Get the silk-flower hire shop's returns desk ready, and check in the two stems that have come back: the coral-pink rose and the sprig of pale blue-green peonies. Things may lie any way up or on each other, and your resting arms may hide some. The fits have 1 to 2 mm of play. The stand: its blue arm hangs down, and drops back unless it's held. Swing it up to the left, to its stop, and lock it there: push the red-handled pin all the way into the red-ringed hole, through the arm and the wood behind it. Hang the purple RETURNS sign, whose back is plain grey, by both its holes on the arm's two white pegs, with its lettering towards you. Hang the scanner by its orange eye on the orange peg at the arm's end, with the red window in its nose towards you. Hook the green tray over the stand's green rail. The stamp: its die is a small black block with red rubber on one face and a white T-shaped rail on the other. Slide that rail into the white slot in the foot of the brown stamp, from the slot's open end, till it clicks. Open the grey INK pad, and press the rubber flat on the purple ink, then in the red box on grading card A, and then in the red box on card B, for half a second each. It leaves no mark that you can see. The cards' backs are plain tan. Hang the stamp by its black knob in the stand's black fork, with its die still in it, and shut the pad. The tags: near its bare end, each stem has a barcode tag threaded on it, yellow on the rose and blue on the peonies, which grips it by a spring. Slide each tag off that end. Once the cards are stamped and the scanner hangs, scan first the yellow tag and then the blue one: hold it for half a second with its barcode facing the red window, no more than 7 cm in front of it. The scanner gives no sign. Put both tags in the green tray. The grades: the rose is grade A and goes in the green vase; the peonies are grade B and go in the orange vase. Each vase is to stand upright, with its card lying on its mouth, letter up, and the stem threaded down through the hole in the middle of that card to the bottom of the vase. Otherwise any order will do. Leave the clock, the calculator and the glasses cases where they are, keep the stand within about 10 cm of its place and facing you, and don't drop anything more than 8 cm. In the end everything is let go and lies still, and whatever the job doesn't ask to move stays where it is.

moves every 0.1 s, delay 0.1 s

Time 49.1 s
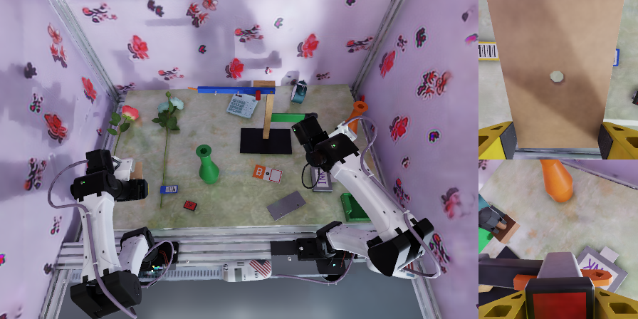C559 R565675365539570560568522430038 L409698342497594535599499511057

R468450510519480492490 L483482521510488504490
R467448512520480493490 L489480516511492504490
R467449512520481494490 L492480512511495503490
R470451511519484495490 L493480511510496503490
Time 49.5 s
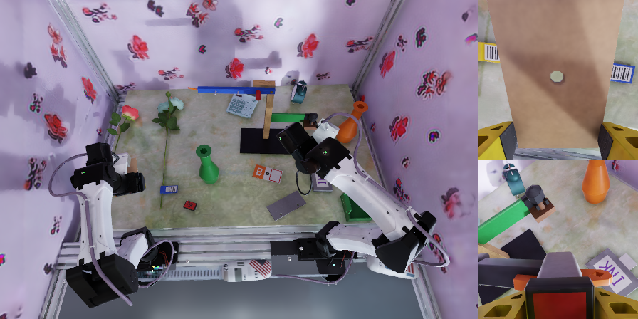C559 R553671366529563572586517451038 L406698345493594534598500518057

R475454511518488496490 L494481511510497503490
R479457511517492497490 L495481511510497503490
R482462511515494498490 L496483509509498503490
R484465510514496499490 L497489505506498502490
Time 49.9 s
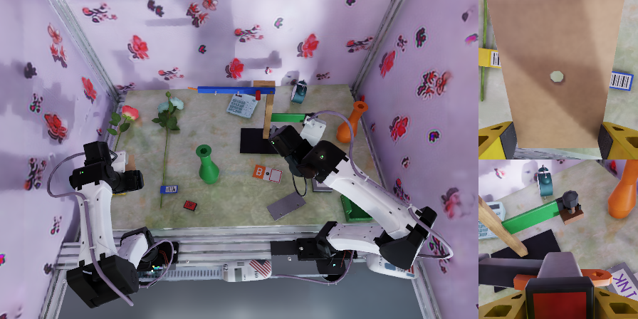C559 R546666367523558579593511465038 L405695347491592539598501521057

R487466509514498501490 L498494502503499501490
R488466509514499502490 L499498501
R488466508514499503490
R488467508513499503490
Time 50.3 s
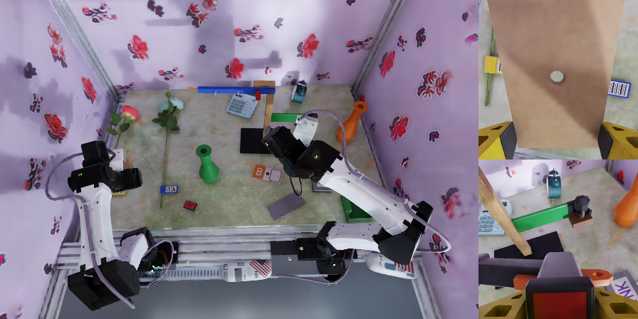C559 R542666367522555580595506470038 L404693348490590542598501522057

R488467508513499503490
R491467508513500504490
R494468507513501505490
R496469506512502506490
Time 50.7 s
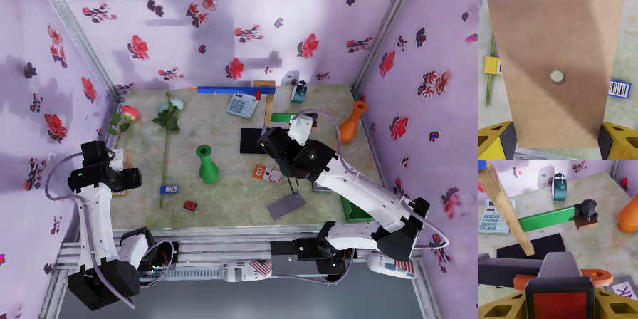C559 R540665368521554582596503473038 L404693348490590542598501522057

R497469506512503507490
R497470506512503507490
R497471505512502507490
R497475505510502507490
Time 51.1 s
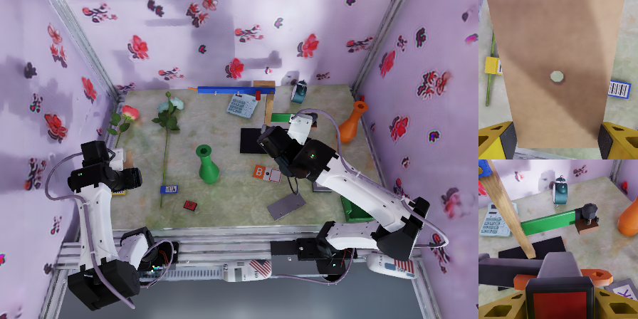C559 R539662369521551584596505473038 L404693348490590542598501522057

R499482503507502505490
R501488501505501504490
R501494500503501502490
R501498499
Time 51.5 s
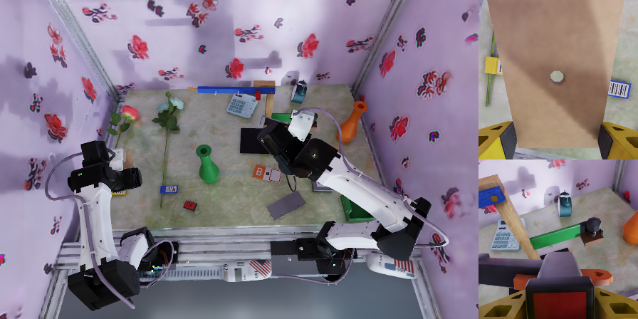C559 R539657370520546586595511472038 L404693348490590542598501522057

R502500498
R501501498
R501502498
R500503499
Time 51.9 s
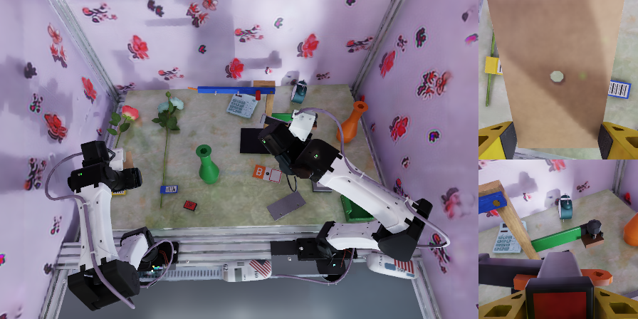C559 R539656370520545587595512472038 L404693348490590542598501522057

R500503500
R500504500
R500503500
R500503500
R500503500
R500503500
R500503500
R500503500
R500503500
R500503500
R500503500
R485501502500496493490
R471499504501492486490
R472498504501492486490
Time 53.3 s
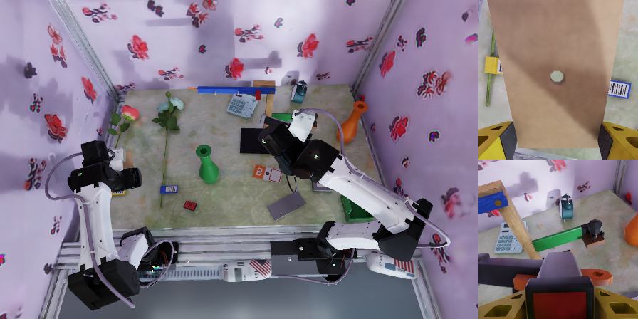C559 R536658369519545587596508475038 L404693348490590542598501522057

R468491507504492484490
R466480509507491483490
R470478508508493487490
R466479509508492485490
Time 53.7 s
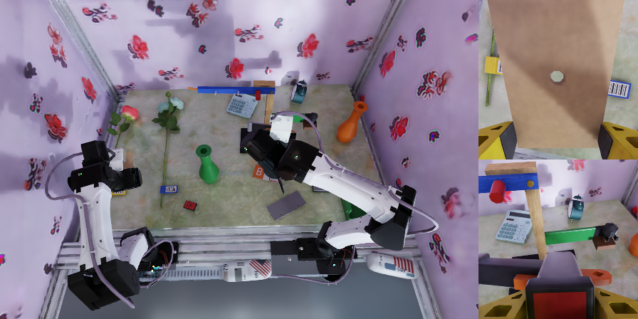C559 R525658370517541589599492485038 L404693348490590542598501522057

R464479509508491483490
R469480509507493486490
R465480509507492485490
R463479509508491482490
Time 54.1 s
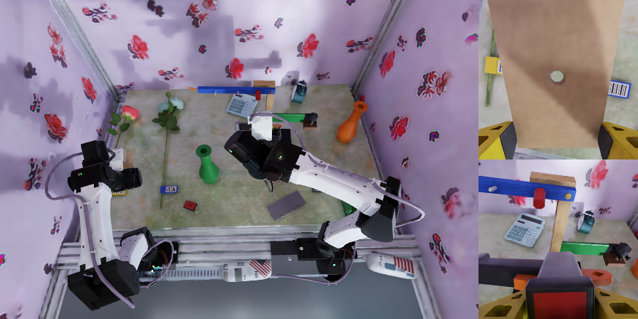C559 R516657372514536592597478493038 L404693348490590542598501522057

R468480508507493486490
R464480508507492484490
R461479509508491483490
R467480507507493486490
